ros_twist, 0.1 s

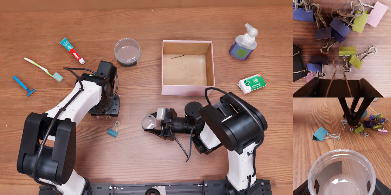R 235 21 31, 17 94 -30, 98 -18 -1, 50. L 280 174 36, -2 0 -100, -5 -100 0, 44. Camera 25 32 908, 33 0 -94, -3 -100 -1

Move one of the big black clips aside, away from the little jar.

right_twist: {linear: {x: 0.000, y: 0.000, z: 0.000}, angular: {x: 0.00, y: 0.00, z: 0.00}}
right_gripper: {position: 0.045}
left_twist: {linear: {x: 0.002, y: 0.000, z: -0.003}, angular: {x: 0.00, y: -0.04, z: 0.00}}
left_gripper: {position: 0.033}
